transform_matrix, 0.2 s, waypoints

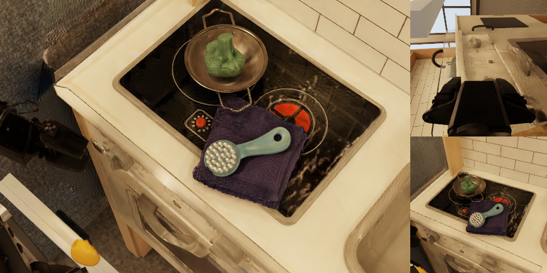R 153 164 -32, 31 -93 -17, -3 17 -98, 51. Camera 16 -158 612, 35 30 -89, 65 -76 0
matrix: -0.950 -0.028 0.310 0.153 -0.310 0.174 -0.935 0.164 -0.028 -0.984 -0.174 -0.032; gripper: 0.051

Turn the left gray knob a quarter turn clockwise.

matrix: -0.944 -0.016 0.329 0.154 -0.329 0.115 -0.937 0.164 -0.023 -0.993 -0.114 -0.039
